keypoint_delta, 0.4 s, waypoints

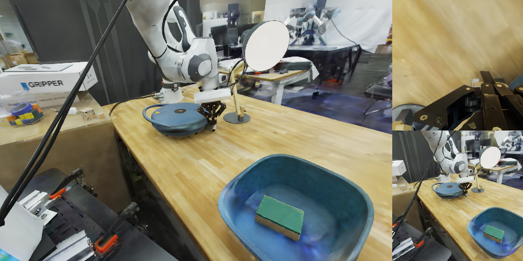R 57 350 711, 11 99 9, -99 10 4, 0. Camera 423, -3 48 88, 100 6 0

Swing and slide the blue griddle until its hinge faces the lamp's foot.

R502507529504500503495501501
